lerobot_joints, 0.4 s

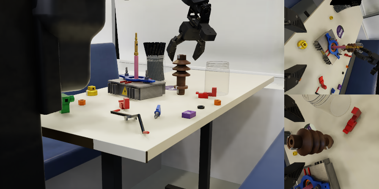R joints -110 -32 115 -78 85 -49 -11, 589 -89 144, 31 40 -86, -79 61 -1, 100. L joints -60 126 -78 -136 68 4 -36, 311 299 204, 47 -63 -61, -80 -59 -1, 84. Camera -680 -699 297, 83 53 -21, 54 -84 0
{"right_j1.pos": -109.9, "right_j2.pos": -31.9, "right_j3.pos": 115.4, "right_j4.pos": -77.9, "right_j5.pos": 84.9, "right_j6.pos": -48.9, "right_j7.pos": -11.4, "right_grip.pos": 93, "left_j1.pos": -59.7, "left_j2.pos": 126.5, "left_j3.pos": -78.3, "left_j4.pos": -136.5, "left_j5.pos": 67.9, "left_j6.pos": 3.5, "left_j7.pos": -36.3, "left_grip.pos": 78}

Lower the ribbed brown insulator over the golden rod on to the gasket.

{"right_j1.pos": -106.1, "right_j2.pos": -32.1, "right_j3.pos": 114.2, "right_j4.pos": -77.4, "right_j5.pos": 87.0, "right_j6.pos": -47.6, "right_j7.pos": -10.8, "right_grip.pos": 100, "left_j1.pos": -59.7, "left_j2.pos": 126.5, "left_j3.pos": -78.3, "left_j4.pos": -136.5, "left_j5.pos": 67.9, "left_j6.pos": 3.5, "left_j7.pos": -36.3, "left_grip.pos": 79}
